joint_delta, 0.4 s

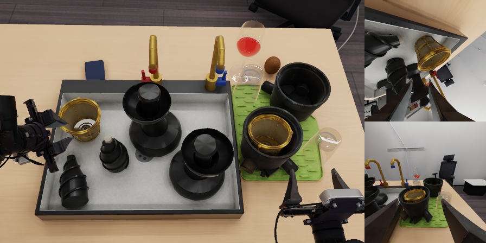R joints 0 0 2 3 -2 2, 246 -298 189, 100 3 3, 3 -100 -4, 88. L joints 7 84 60 -31 29 -107, 377 266 137, 52 -41 -75, 84 36 39, 32. Camera -5 8 853, 50 -3 -87, -1 -100 3

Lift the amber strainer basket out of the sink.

L493584572442537324499
